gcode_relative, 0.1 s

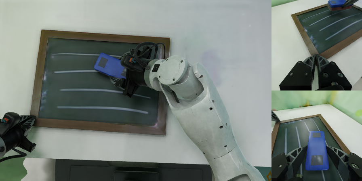R 394 60 52, 25 66 -71, 93 -36 0, 57. L 242 310 24, 49 -31 -81, -54 -84 -1, 0. Camera 155 2 960, 19 1 -98, 4 -100 0

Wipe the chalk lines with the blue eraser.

T1 G91 G1 X-3.5 Y-13.7 Z-0.5 A-0.1 B0.0 C0.1 S16.1
T2 G91 G1 X0.0 Y-0.6 Z0.0
